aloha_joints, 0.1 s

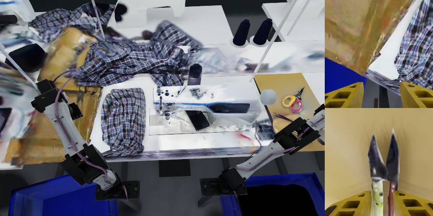R joints -63 148 132 -65 0 68, 245 -725 20, 8 -14 -99, -75 64 -15, 22. L joints 34 85 95 -80 1 3, 258 421 260, 28 17 -95, 51 -86 0, 40. Camera -174 21 976, 55 0 -84, -3 -100 -2
[0.588, 1.492, 1.657, -1.401, 0.017, 0.060, 0.42, -1.104, 2.582, 2.309, -1.136, -0.006, 1.185, 0.23]

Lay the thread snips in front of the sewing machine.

[0.588, 1.492, 1.657, -1.401, 0.017, 0.060, 0.41, -1.104, 2.414, 2.280, -1.187, -0.017, 1.144, 0.00]
